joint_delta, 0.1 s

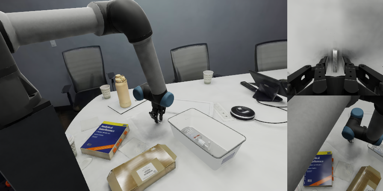R joints -194 0 73 -163 -90 94, 654 -23 24, 0 0 -100, -95 31 0, 32. Camera -77 -452 645, 72 52 -46, 54 -84 -11

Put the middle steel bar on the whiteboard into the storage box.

R500500500500500501468
